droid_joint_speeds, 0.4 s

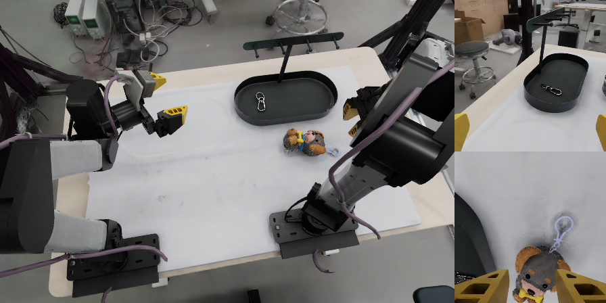R joints -45 88 61 -69 -15 44, 197 -364 94, 12 25 -96, -99 0 -13, 32. L joints -7 83 22 49 57 9, 303 52 163, 43 -89 -12, -90 -44 1, 93. Camera -124 -2 696, 44 -8 -89, -17 -99 0

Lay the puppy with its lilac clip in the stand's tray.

[-0.15, 0.05, -0.20, 0.06, -0.05, 0.19, 0.65, -0.01, -0.01, 0.00, -0.02, -0.02, 0.01, 0.00]
